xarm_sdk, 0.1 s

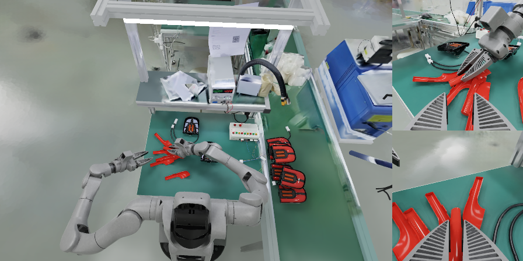R 483 182 32, 28 71 -65, 93 -37 0, 21. L 391 303 106, 56 -64 -53, -75 -66 0, 45. Camera -165 -12 1384, 51 2 -86, 5 -100 1
right.set_servo_cartesian([483.4, 181.5, 31.9, 179.8, -49.6, 68.6])
right.set_gripper_position(150)
left.set_servo_cartesian([391.4, 302.6, 106.0, 179.8, -58.2, -48.3])
left.set_gripper_position(317)

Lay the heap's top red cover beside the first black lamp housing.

right.set_servo_cartesian([482.9, 181.6, 47.3, 179.8, -49.6, 68.6])
right.set_gripper_position(0)
left.set_servo_cartesian([391.6, 302.9, 106.2, 179.8, -58.3, -48.3])
left.set_gripper_position(322)
